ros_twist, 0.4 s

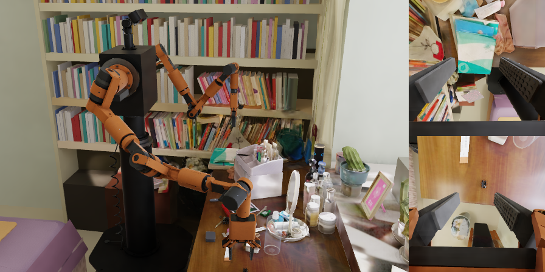R 526 -607 98, -1 25 -97, 100 7 1, 62. L 461 393 244, 2 0 -100, -1 -100 0, 73. Camera 525 -1773 964, -10 93 -34, 99 11 0

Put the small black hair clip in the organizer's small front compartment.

right_twist: {linear: {x: 0.039, y: 0.028, z: -0.049}, angular: {x: 0.03, y: 0.00, z: 0.01}}
right_gripper: {position: 0.064}
left_twist: {linear: {x: 0.000, y: 0.000, z: 0.000}, angular: {x: 0.00, y: 0.00, z: 0.00}}
left_gripper: {position: 0.073}
